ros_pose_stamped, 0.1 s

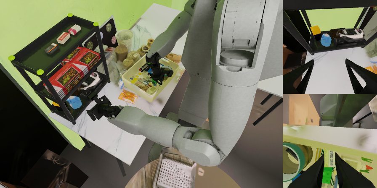R 265 -113 48, -38 -2 -93, -1 100 -1, 27. L 517 289 147, 84 -18 -51, -21 -98 1, 89. Camera 47 654 1022, 25 -52 -82, -90 -44 0
right_pose: {position: {x: 0.2648, y: -0.1127, z: 0.0476}, orientation: {x: 0.004, y: -0.981, z: 0.008, w: 0.192}}
right_gripper: {position: 0.0275}
left_pose: {position: {x: 0.5166, y: 0.2890, z: 0.1466}, orientation: {x: 0.864, y: -0.089, z: 0.493, w: 0.054}}
left_gripper: {position: 0.0886}

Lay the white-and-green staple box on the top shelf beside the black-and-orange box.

right_pose: {position: {x: 0.2678, y: -0.1127, z: 0.0515}, orientation: {x: 0.001, y: -0.982, z: 0.004, w: 0.191}}
right_gripper: {position: 0.0191}
left_pose: {position: {x: 0.5164, y: 0.2888, z: 0.1464}, orientation: {x: 0.864, y: -0.090, z: 0.493, w: 0.055}}
left_gripper: {position: 0.0900}
